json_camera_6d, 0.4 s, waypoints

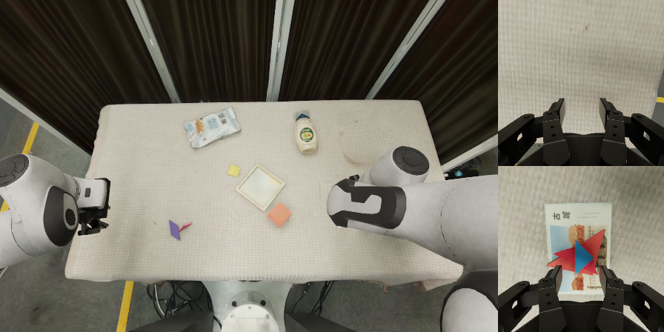R 316 119 834, 1 40 92, 27 88 -39, 46. L -405 138 770, 1 40 92, 10 91 -40, 42. Camera 866, -1 -40 -92
{"right": {"position": [0.316, 0.119, 0.834], "rotation": [0.963, -0.252, 0.098, 0.270, 0.881, -0.388], "gripper": 0.046}, "left": {"position": [-0.405, 0.138, 0.770], "rotation": [0.995, -0.098, 0.027, 0.101, 0.910, -0.402], "gripper": 0.042}}

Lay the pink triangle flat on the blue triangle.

{"right": {"position": [0.169, 0.126, 0.799], "rotation": [0.934, -0.331, 0.135, 0.357, 0.852, -0.384], "gripper": 0.046}, "left": {"position": [-0.405, 0.138, 0.770], "rotation": [0.995, -0.098, 0.026, 0.100, 0.910, -0.401], "gripper": 0.042}}
